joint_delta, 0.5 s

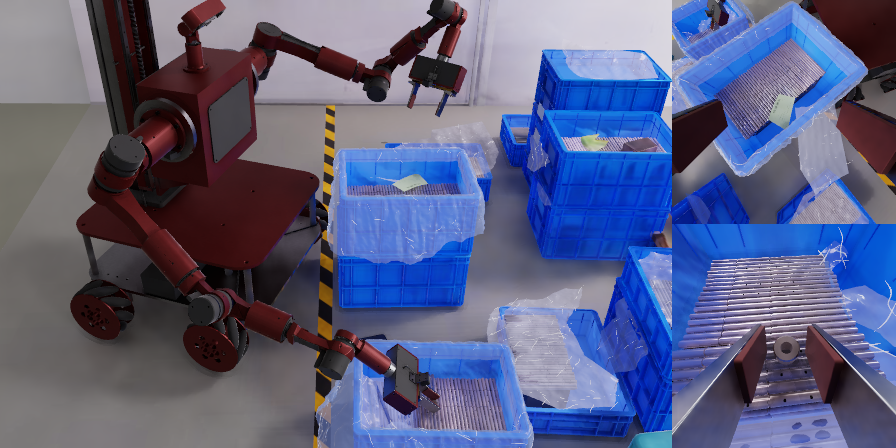R joints 147 -75 -116 -26 52 34 -29, 789 -364 140, 74 18 -65, 23 -97 0, 31. L joints -158 -76 103 -71 -72 130 65, 551 372 570, -17 -54 -83, -95 32 -1, 92. Camera 959 -1534 1463, -28 78 -56, 94 34 0

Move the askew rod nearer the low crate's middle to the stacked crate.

R499512502446462540550511 L500497502499500500500500
